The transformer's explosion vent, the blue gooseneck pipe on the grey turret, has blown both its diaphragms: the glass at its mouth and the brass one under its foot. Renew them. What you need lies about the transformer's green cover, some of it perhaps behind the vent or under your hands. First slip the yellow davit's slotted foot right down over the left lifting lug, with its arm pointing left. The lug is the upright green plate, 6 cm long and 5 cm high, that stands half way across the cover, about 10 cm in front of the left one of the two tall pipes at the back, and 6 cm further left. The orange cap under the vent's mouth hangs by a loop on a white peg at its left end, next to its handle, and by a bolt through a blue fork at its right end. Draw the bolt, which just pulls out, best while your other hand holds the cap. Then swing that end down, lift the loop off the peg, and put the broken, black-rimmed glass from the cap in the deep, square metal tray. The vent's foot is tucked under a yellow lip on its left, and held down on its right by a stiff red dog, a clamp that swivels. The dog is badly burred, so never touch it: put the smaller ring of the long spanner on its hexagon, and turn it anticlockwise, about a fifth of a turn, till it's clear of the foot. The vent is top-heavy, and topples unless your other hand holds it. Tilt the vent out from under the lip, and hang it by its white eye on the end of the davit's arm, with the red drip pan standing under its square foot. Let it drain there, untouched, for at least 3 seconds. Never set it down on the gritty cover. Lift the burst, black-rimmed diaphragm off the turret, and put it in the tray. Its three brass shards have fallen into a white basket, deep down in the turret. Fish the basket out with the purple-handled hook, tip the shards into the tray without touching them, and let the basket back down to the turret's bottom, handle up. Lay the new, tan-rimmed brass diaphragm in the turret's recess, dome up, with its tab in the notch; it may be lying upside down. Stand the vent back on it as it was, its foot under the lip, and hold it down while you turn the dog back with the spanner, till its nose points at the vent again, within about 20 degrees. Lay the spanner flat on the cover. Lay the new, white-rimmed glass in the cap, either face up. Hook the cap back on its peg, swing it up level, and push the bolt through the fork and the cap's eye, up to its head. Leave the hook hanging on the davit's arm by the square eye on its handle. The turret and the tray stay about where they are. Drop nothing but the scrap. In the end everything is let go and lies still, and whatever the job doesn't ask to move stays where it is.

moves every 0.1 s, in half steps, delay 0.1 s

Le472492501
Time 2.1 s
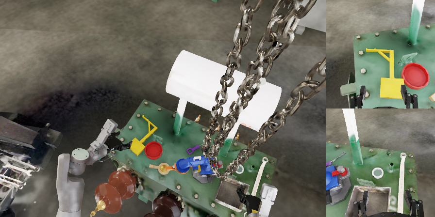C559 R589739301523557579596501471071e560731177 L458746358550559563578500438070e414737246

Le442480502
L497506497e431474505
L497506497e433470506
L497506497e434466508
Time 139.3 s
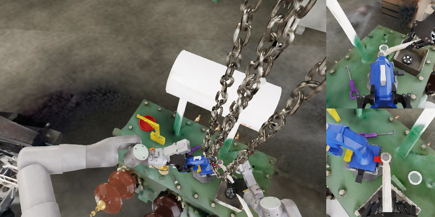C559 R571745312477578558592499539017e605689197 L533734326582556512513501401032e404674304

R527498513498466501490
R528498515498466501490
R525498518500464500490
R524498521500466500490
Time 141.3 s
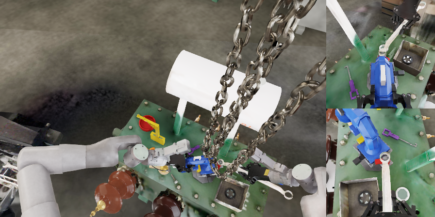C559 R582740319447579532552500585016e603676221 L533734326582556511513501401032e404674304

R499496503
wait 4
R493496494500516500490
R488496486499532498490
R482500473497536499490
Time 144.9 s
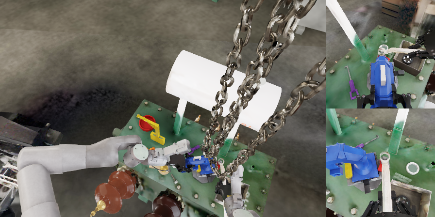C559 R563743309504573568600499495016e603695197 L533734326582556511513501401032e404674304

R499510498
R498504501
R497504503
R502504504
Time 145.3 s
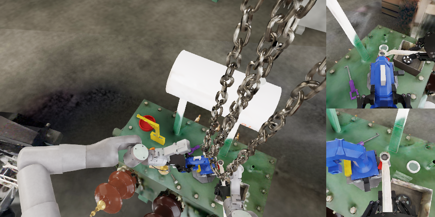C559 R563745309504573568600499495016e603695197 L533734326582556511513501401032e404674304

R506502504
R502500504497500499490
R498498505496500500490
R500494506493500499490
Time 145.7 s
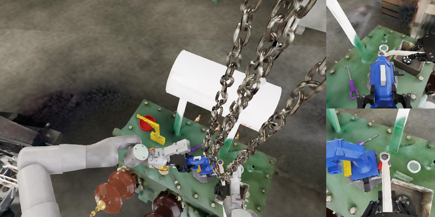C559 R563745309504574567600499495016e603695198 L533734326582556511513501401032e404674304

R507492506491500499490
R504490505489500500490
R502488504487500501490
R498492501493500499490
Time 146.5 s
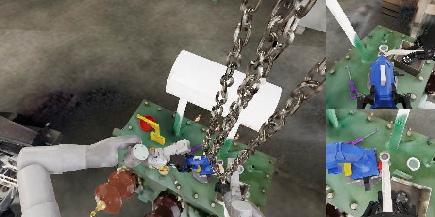C559 R563744310505580560600498495016e602695203 L533734326582556511513501401032e404674304

R502504499
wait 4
R513504499498484501490
R524506501497468499490
R531502502497462499490
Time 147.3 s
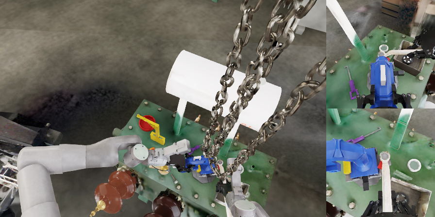C559 R564745310500580560600498503016e603693202 L533734326582556511513501401032e404674304

R531498502500462500490
R532498504500462500490
R531496507498462501490
R512496502498488501490
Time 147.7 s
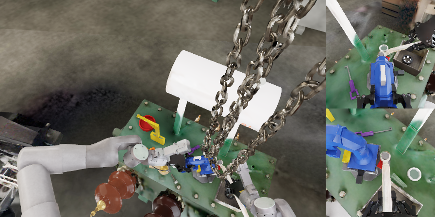C559 R570745311483580557595498532017e606686198 L533734326582556511513501401032e404674304

R494496496498514501490
R484498494500520500490
R482498494500520500490
R490488498500512500490e502496504
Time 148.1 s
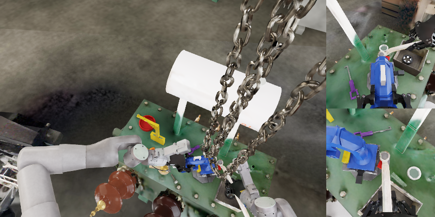C559 R570745310486580558597499525016e607686198 L533734326582556511513501401032e404674304

R496478500e506480504
R500468500
R501466502
R502476504
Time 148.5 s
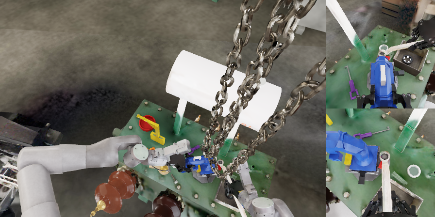C559 R569742310488581557598499522016e607685199 L533734326582556511513501401032e404674304

R500486506
R499494503
R499494503
R499494503
R499494503
R499494503
R499494503
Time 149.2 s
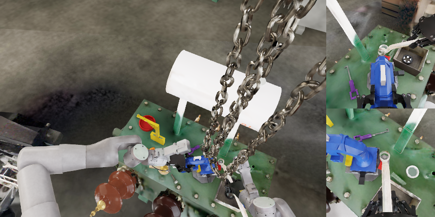C559 R569740310488581558598499522016e607684199 L533734326582556511513501401032e404674304

hold
hold
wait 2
R501492493 L493504499502500488490
R504486483 L483508496503500477490
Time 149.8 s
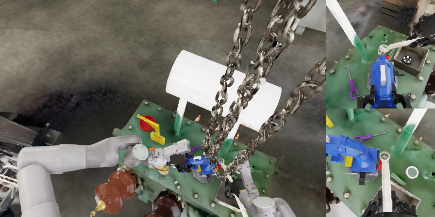C559 R569739310488580558597499522016e607684198 L533734326583555512513501401032e403675304

R509482479 L479512496502500473490
R508482477 L481512495501500471490
R508482477 L488512496502500473490
R508484477e508472477 L492514497503500475490
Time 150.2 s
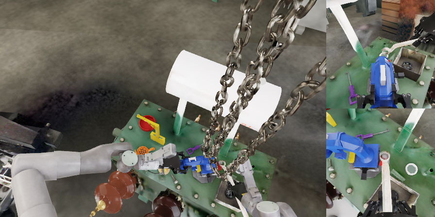C559 R569736306488580558597499522016e608681195 L529736325592537513513501401032e398679301

R507490486e505474487 L499510498500500485490
R507496497 L504506498500500494490
L508498499
L508498499
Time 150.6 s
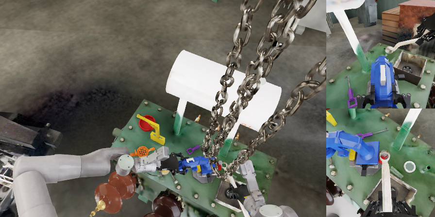C559 R570734304488580558597498522016e609678193 L529738325595529513513501401032e397682300

L506496500
L504494498
L504490498
L506486498
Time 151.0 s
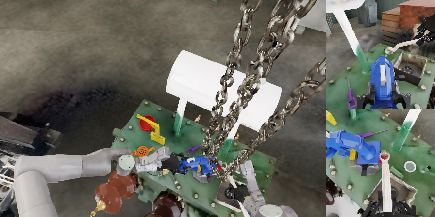C559 R570734304488580558597499522016e609678193 L529737325595529513514501401032e398683300

Re503486501 L506474500499500503490
Re503484501 L506464500500500504490
L508464499
R501496502 L508466499500502500490
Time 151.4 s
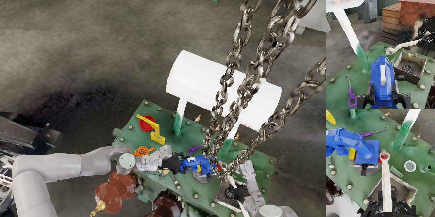C559 R570734304488580558598498522016e609676193 L530735325594532513514501401032e397681300

L508472499499502503490
L509468501501502502490
L510470498501500502490
L507472497e497500499
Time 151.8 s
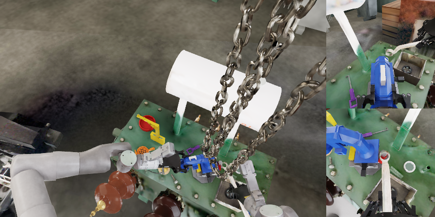C559 R570734304488580558598498522016e609676193 L530732326592536513514500401032e397679300

L507472497500502500490e497502499
L507476497501502502490
Re503488501 L507478497
Re503488501 L507480497
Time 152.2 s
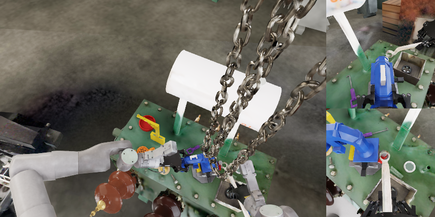C559 R570734304488580558598499522016e609676193 L530730325591539513514501401032e397679300

R503496501 L506486498
R501496502 L506488498
L506488498
L506488498
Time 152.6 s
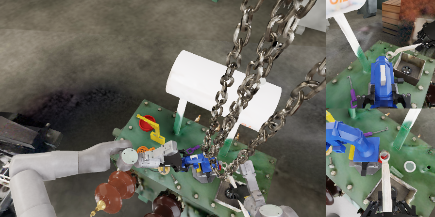C559 R570734304488581558598499522016e610675193 L531729325591539513514501401032e397678300

L506488498
L504490498
L504494498
L502496499
L502496499
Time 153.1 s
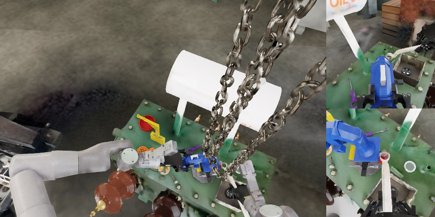C559 R570734304488580558598499522016e610675193 L531728325592538513514501401032e396678300

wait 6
R524518510504510498490 L471502503499500503490
R545534520506522498490 L440506507498500505490
R556550520502526499490 L423510517499498507490
R528534510501514502490 L453510511
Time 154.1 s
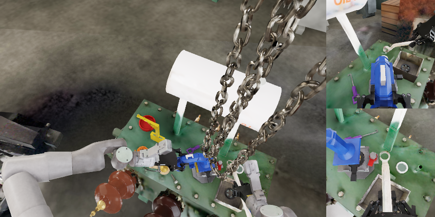C559 R577737307495578562599497512016e609676193 L524728326591539512513500401032e392677297

R531534511501514502490 L454508510
R543538521504520500490 L438510508498498505490
R554548521504524498490 L422514515499496507490
R528534510502514499490 L454508508
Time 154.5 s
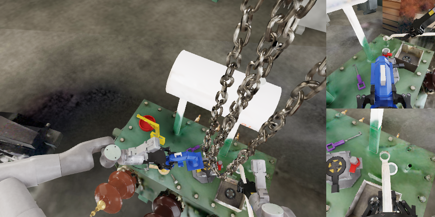C559 R585744311503576564600497498016e609679195 L513729328590542512514500401032e385674291

R529534512502514499490 L454508510499496503490
R543538521504520500490 L440508512498494505490
R554548521504526498490 L423512519499492507490
R529534512500514500490 L453508511
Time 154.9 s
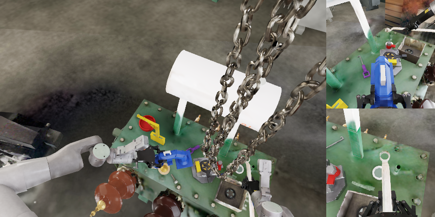C559 R594750315513574566599496484016e608683197 L502730330588544515516500401032e379672285

R524534512501514502490 L454506515497492503490
R543538521504520500490 L440506518497488503490
R553548524504524500490 L424510525498484505490
R530532514502514499490 L453508513498492505490
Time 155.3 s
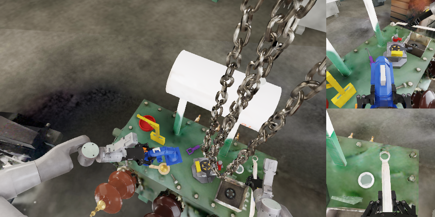C559 R602757318522572565596497471016e606687201 L491731334586546520523500403032e374670279

R527530513502514499490 L455508517498490505490
R541536522504520500490 L443506524497484503490
R551546524504524500490 L427506532498478505490
R528530515503514501490e483530518 L456506518500486504490
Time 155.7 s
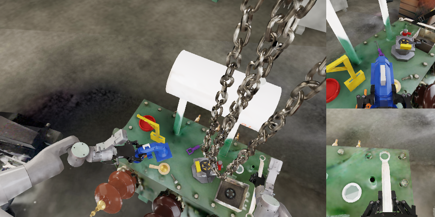C559 R611764322531571564591498458016e604691205 L480731338583549527531499405032e370669272

R507530506500506500490e486524508 L456506518499484503490
R503538503500504500490 L443506526497478503490
R503544501 L431508533498474505490
R500528500 L436508533498474505490
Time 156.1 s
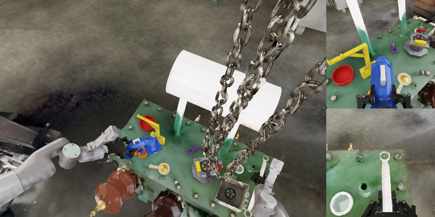C559 R614770324535570563588498453016e601695208 L470732343577551538544500410032e368667267

R497512499 L438510539496472506490e495482483
R498504501 L448508532497476503490e498482490
L455514538498474505490
L454518551496468506490
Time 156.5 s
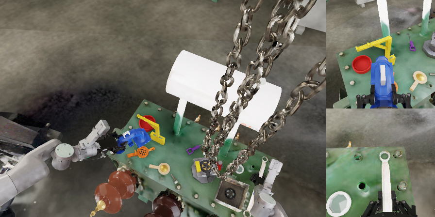C559 R614772324535570562588498453016e600696209 L459732351568553551560500420032e366665264

L472510537497478503490
L494508544499480503490
L504512563499474503490
L508510555500480500490
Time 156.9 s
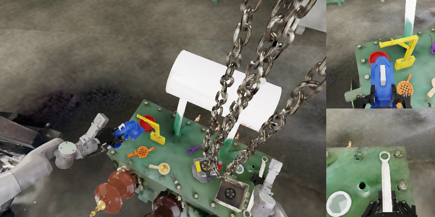C559 R614772324535570562588498453016e600697209 L455735361556556562574500433032e368666267

L521512550500484500490
L523512551501482502490
L529510544500486500490
L522508537500488500490
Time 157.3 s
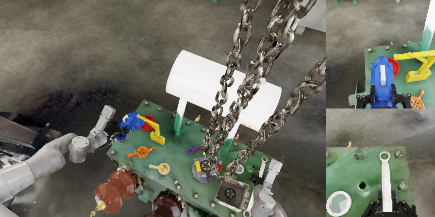C559 R614772324535570562588498453016e600697209 L459737371547556569583500444032e372670276

L512506523501492502490
L514506512500496500490
L515508509500496500490
L515508509501496502490
